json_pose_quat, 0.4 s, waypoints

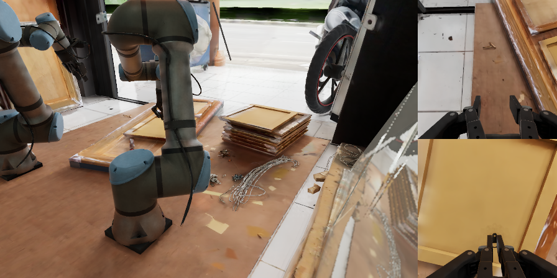R 537 -8 95, 0 0 -100, 52 -85 0, 10. L 434 436 282, 43 0 -90, 0 -100 0, 49. Camera -442 -845 575, 78 47 -41, 52 -85 0
{"right": {"position": [0.537, -0.008, 0.095], "rotation": [0.002, 0.962, 0.272, -0.001], "gripper": 0.010}, "left": {"position": [0.434, 0.436, 0.282], "rotation": [0.001, 0.976, 0.000, 0.218], "gripper": 0.049}}

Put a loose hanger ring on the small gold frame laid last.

{"right": {"position": [0.538, -0.008, 0.079], "rotation": [0.003, 0.962, 0.272, -0.001], "gripper": 0.000}, "left": {"rotation": [0.000, 0.976, -0.001, 0.219], "gripper": 0.050}}
